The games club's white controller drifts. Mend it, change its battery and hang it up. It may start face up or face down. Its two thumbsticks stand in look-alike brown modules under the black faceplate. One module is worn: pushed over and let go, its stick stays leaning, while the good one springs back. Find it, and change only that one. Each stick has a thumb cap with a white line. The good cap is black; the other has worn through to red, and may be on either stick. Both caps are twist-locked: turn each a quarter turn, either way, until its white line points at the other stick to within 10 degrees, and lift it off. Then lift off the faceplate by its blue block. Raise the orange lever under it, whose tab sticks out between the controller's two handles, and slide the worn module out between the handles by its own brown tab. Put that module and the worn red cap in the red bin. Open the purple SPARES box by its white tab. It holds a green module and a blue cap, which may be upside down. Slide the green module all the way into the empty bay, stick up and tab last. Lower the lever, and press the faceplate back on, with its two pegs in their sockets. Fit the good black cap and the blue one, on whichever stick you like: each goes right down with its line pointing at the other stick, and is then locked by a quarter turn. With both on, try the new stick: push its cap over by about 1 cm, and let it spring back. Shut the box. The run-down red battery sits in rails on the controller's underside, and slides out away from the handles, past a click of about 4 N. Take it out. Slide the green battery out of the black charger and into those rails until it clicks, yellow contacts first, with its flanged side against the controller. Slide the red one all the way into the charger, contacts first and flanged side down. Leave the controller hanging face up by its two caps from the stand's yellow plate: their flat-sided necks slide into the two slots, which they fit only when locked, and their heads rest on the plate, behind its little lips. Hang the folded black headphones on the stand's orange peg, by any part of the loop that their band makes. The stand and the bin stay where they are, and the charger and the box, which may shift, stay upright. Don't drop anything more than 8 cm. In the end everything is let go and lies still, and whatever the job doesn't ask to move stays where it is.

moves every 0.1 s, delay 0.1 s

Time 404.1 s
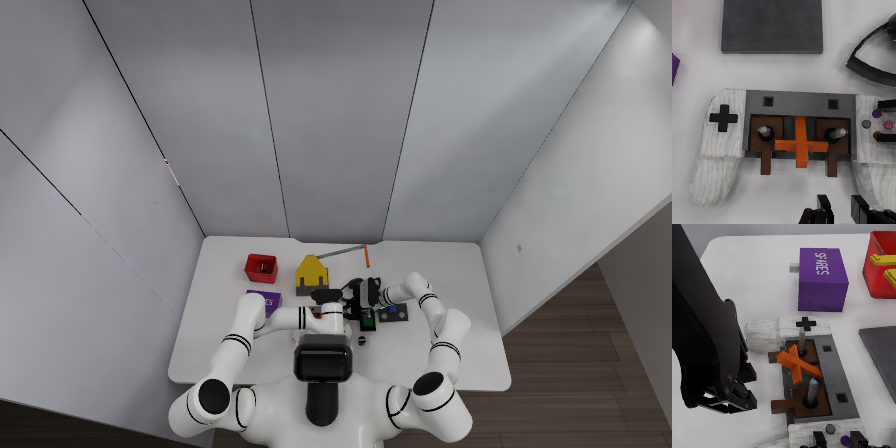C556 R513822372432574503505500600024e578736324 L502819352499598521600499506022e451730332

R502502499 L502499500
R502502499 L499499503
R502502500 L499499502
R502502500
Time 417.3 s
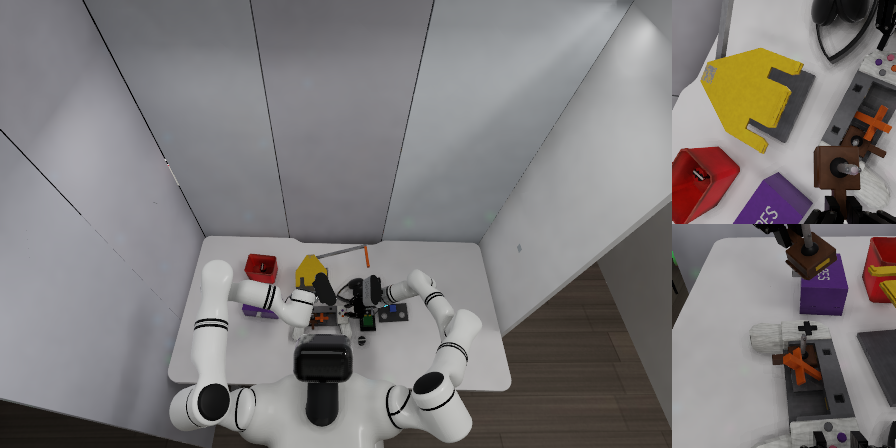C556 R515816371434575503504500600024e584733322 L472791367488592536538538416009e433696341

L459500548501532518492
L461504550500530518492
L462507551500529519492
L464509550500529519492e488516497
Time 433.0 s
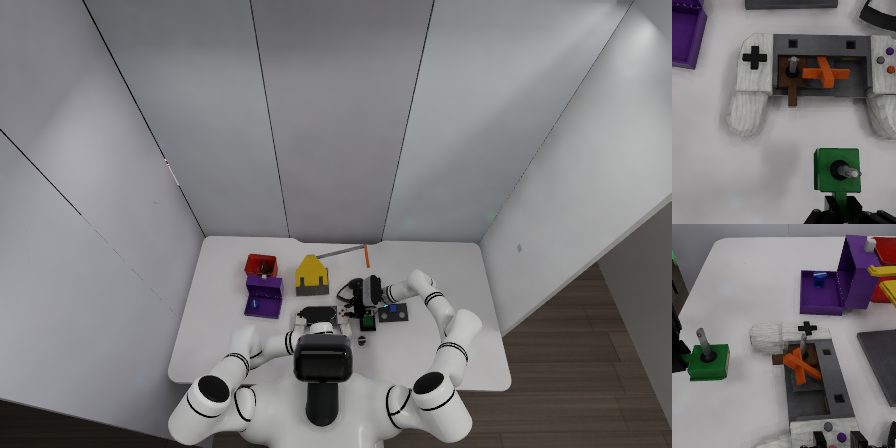C556 R515816371434575503504500600024e584733322 L496813334500599517600500503009e447748316

L511518541
L508519529
L505518516e504490509
L503517507e501490509
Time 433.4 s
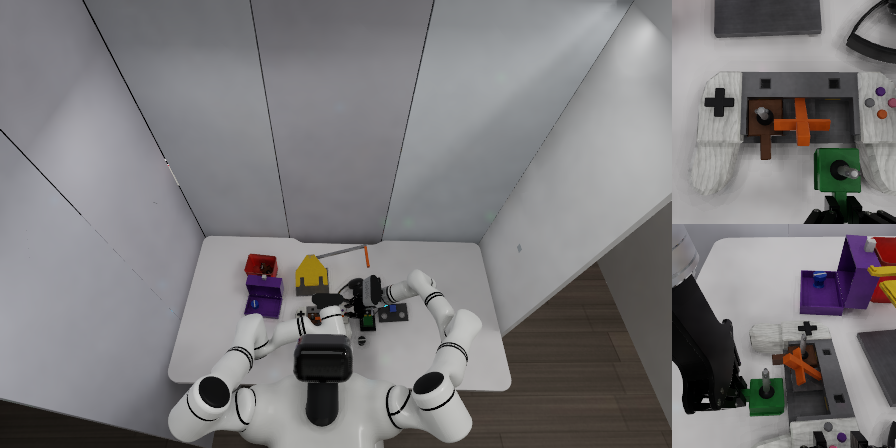C556 R515816371434575503504500600024e584733322 L502822349499598517600500502009e452742322

L501508504
L500501503
hold
hold
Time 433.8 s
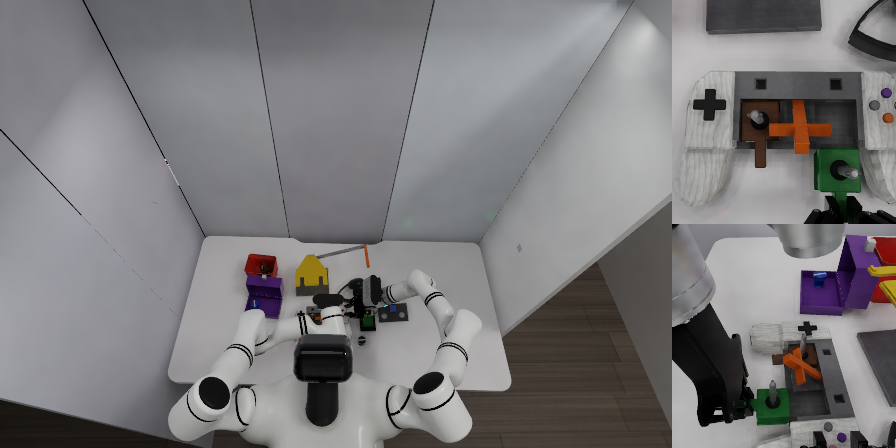C556 R515816371434575503504500600024e583733322 L503825350500598518600500502009e452740324

R497506500 L500501502500499500507
R494512500 L500502502
R493509499
R494505499 L501502500e499490509
R496506501 L500503501e499487511
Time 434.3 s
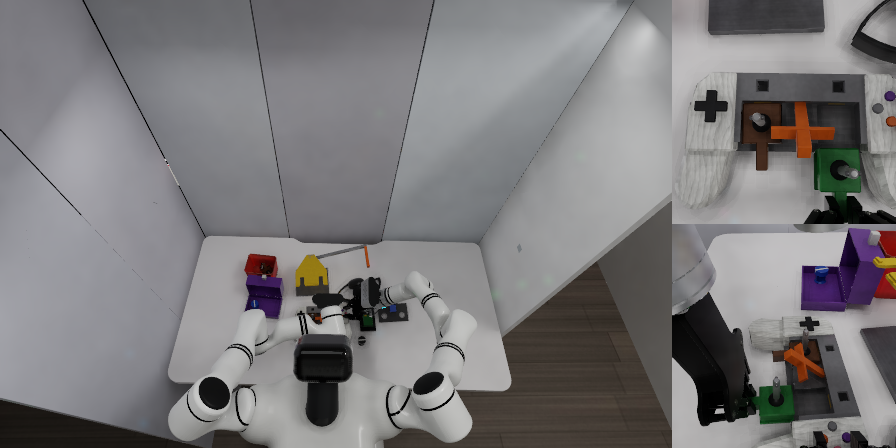C556 R514820371434575503504500600024e581735323 L502826351499598518600500503010e452740324

R497506501 L499500506
R497505500 L500500506
R497502500 L500500505
R498502499 L500499505e500490507
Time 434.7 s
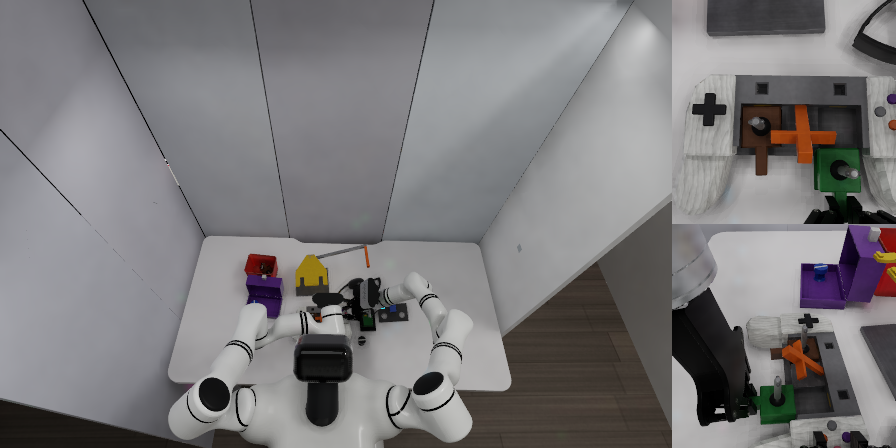C556 R514822371433575503504500600024e579735323 L502827352499598518600500503010e452736327

R500502499 L500499505e500488508
R500502499 L500499508501499500500
R500502499 L500500506
R500502499 L500500505
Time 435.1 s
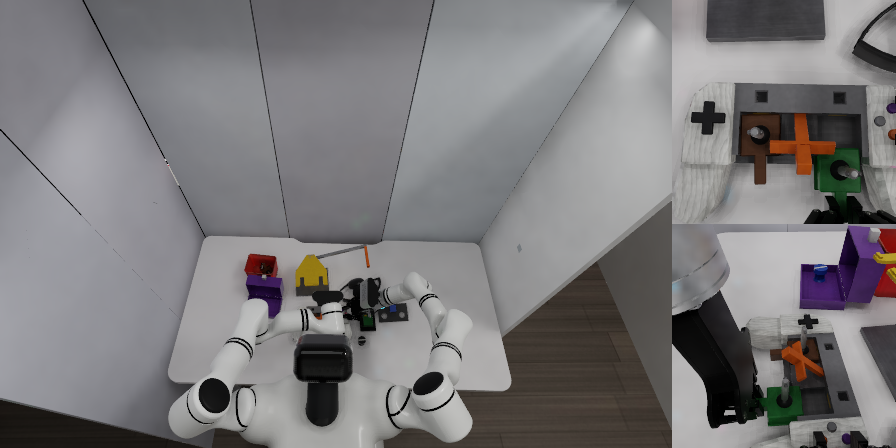C556 R513822371433574503504500600024e579736323 L502827354500598518600500503010e452733329

R500502499 L500500505502500500500e500492505
R500502499 L500500503e500491506
R500502499 L500499502
R500502499
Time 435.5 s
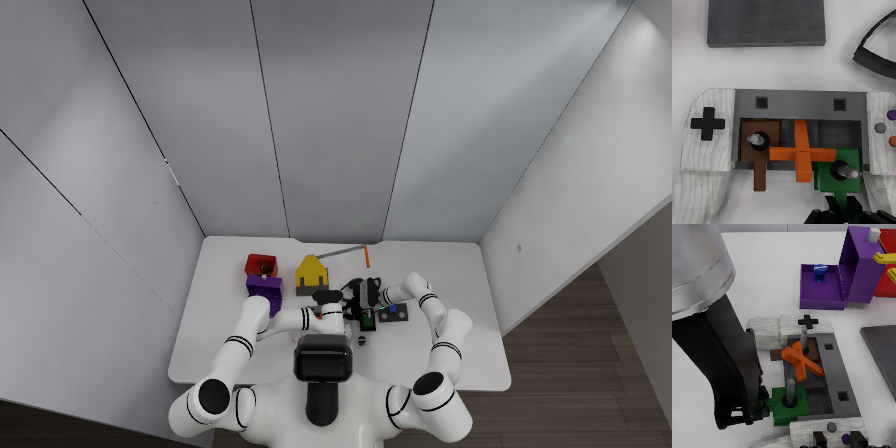C556 R513822371433574503504500600024e579736323 L502827355500598519600500504010e453731330

R500502499
R500502499
R500502499
R500502499
R500502499
R500502499
R500502498
R500502498
R501502499
R501502499
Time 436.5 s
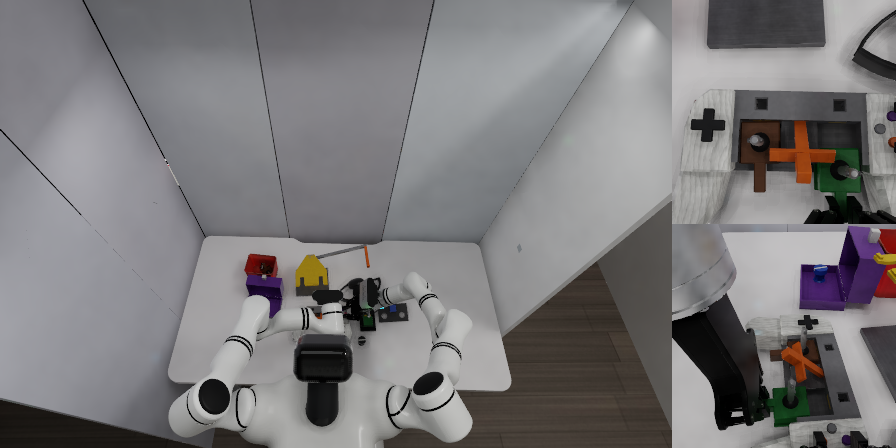C556 R513822372433574503504499600024e579736323 L502827355500598519600500504010e453731330

R501502498
R501502498
R501502499
R501502499 L499500504500500500508
R501502498 L499500507
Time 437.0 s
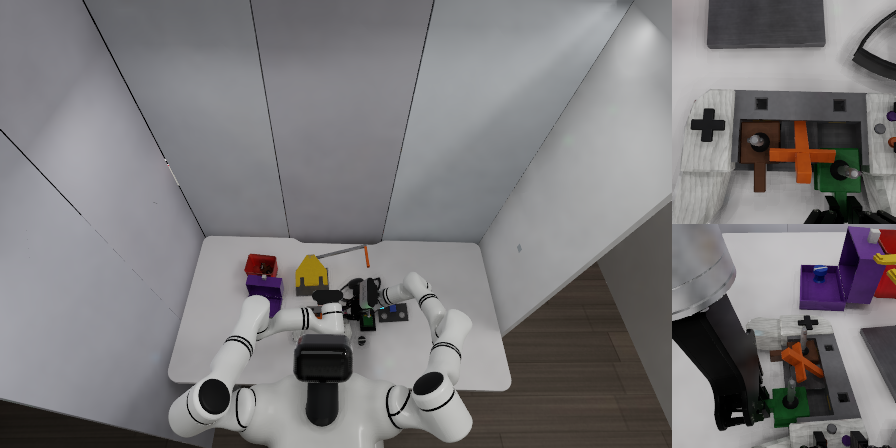C556 R513822372433574503504499600024e579736323 L502827355500598520600500503010e453731330

R501502498 L499500509
R501502499 L500500508
R502502498 L500500508e503491504
R502502498 L499500508e503490505
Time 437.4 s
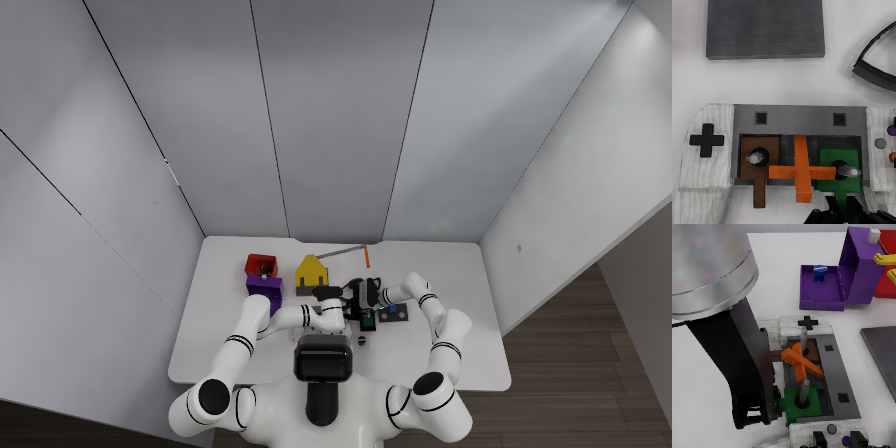C556 R513822372433574503504499600024e579736323 L502827359500598520600500503010e453730331

R502502498 L499499509
R502502498 L499500510
R502502499 L500500507
R502502498 L500500503
